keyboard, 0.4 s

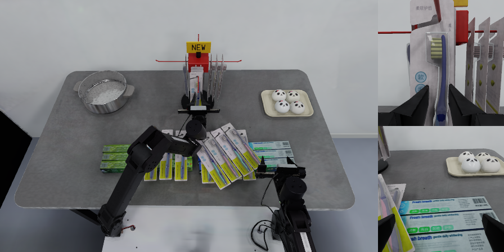R 316 806 385, 4 26 97, 100 3 -5, 92. L 24 729 650, -1 -24 97, 100 1 1, 21. Camera 918, -2 83 56, 100 2 0

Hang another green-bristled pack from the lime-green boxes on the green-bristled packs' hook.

L> x21
